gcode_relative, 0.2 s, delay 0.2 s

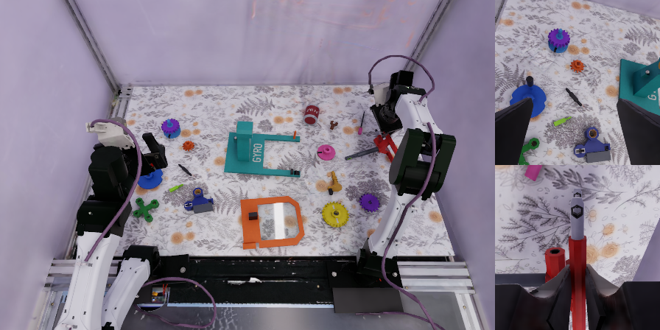R 449 -433 101, 38 -15 -91, 21 -95 24, 14. L 258 299 280, 95 3 -30, 10 -97 22, 84. Camera -194 15 965, 51 2 -86, 1 -100 -1

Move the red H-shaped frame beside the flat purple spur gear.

T1 G91 G1 X0.1 Y0.0 Z-0.5 A-0.2 B-0.2 C0.1 S0.0
